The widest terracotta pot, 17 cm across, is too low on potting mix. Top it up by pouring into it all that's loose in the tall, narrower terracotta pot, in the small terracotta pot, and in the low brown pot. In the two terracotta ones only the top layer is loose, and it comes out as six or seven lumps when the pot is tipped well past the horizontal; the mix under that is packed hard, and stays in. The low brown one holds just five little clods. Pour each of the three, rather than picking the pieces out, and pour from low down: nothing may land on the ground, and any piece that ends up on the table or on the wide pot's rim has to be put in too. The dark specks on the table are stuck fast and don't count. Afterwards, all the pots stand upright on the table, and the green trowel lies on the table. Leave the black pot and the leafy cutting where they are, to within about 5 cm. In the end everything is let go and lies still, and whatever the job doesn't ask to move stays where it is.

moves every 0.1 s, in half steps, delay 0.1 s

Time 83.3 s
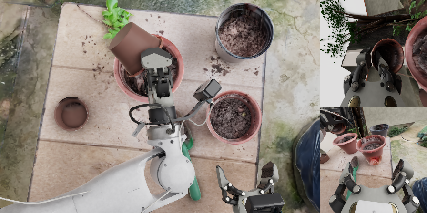C582 R552699249491511599599514507119e573651120 L499671306484488598480598508009e438662212

L504498497505502507492
hold
L498496500
L500496500
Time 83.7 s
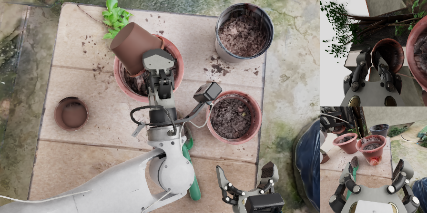C582 R552699249491511599599514507119e573651120 L499671306485486598477597510009e438661213

hold
hold
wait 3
L496498503497498496492
L493496505494496491492
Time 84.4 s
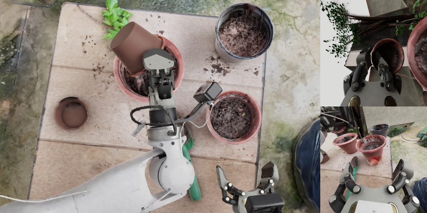C582 R552699249491511599599514507119e573651120 L499671306485486598477597511009e438661213

L481488511487494482492
L476484514481492473492
L470478517481490469492
L468478517481490467492
